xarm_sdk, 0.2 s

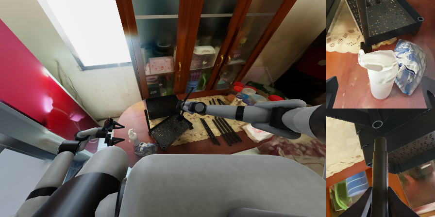R 587 -80 179, 70 7 -71, 21 93 29, 15. L 351 317 173, 26 -83 -50, -95 -30 0, 89. Base. Camera 65 60 691, 70 1 -72, 1 -100 0
right.set_servo_cartesian([587.2, -79.6, 178.7, 157.5, 39.7, 152.7])
right.set_gripper_position(145)
left.set_servo_cartesian([351.5, 316.5, 172.9, 179.8, -60.1, -72.3])
left.set_gripper_position(840)
base.move(0.0, 0.0, 0.0)

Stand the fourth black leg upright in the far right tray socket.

right.set_servo_cartesian([591.2, -70.2, 175.5, 164.3, 42.1, 162.7])
right.set_gripper_position(0)
left.set_servo_cartesian([351.5, 316.5, 172.8, 179.8, -60.0, -72.4])
